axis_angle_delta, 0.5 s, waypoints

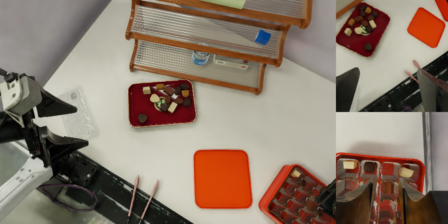R 333 -426 117, 67 -18 -72, -8 -98 18, 31. L 135 213 319, 70 -56 -44, -50 -83 24, 86. Camera 150 -2 761, 23 14 -96, 51 -86 0

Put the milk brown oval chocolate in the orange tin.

right position: 1.3 19.9 1.3; rotation: 0.21 0.21 0.95 16.5; gripper: 3.0
left rotation: 0.47 -0.08 -0.88 0.1
